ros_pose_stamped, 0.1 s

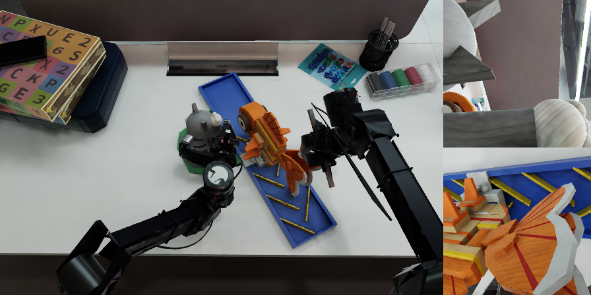R 389 -169 176, 26 32 -91, -91 -24 -35, 0. L 455 6 199, 100 -7 -4, 3 -13 99, 0. Camera 5 1 938, 47 2 -88, 0 -100 -2
right_pose: {position: {x: 0.3889, y: -0.1693, z: 0.1758}, orientation: {x: -0.787, y: 0.580, z: -0.010, w: 0.212}}
right_gripper: {position: 0.0000}
left_pose: {position: {x: 0.4546, y: 0.0065, z: 0.1987}, orientation: {x: 0.559, y: 0.455, z: 0.503, w: 0.477}}
left_gripper: {position: 0.0000}

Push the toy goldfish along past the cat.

right_pose: {position: {x: 0.4171, y: -0.1800, z: 0.1742}, orientation: {x: -0.786, y: 0.577, z: -0.020, w: 0.221}}
left_pose: {position: {x: 0.4546, y: 0.0066, z: 0.1987}, orientation: {x: 0.558, y: 0.455, z: 0.503, w: 0.477}}
